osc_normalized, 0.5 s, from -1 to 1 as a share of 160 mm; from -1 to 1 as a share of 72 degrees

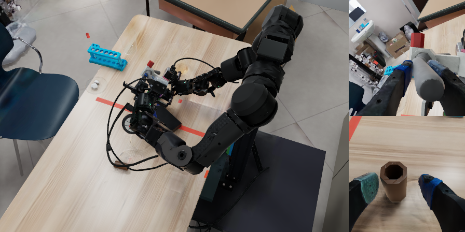R 401 -103 42, 91 11 -39, 12 -99 1, 43. L 362 31 283, 33 -94 -8, -78 -22 -59, 15. Camera -20 739 1240, 21 -52 -83, -93 -38 0

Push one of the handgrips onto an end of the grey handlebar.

[0.015, 0.000, -0.020, 0.000, 0.001, 0.007, 1.00, 0.000, 0.000, 0.000, 0.000, 0.000, 0.000, 1.00]
